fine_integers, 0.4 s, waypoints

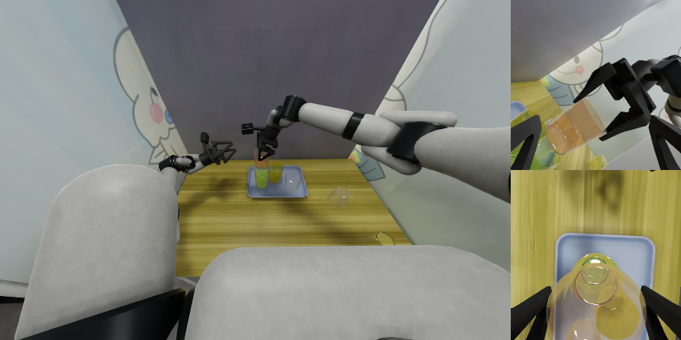R 559 44 222, -1 39 -92, 100 4 1, 70. L 578 163 237, 31 -92 23, -57 1 82, 89. Base. Camera 67 57 626, 70 1 -72, -1 -100 -2
55866,4422,22184,-19604,-20462,-4063,7049,57751,16301,23743,13669,-1614,7532,8934,0,0,0

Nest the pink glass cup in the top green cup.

55543,4377,21165,-19635,-20316,-3962,3038,57751,16302,23742,13656,-1609,7541,8974,0,0,0
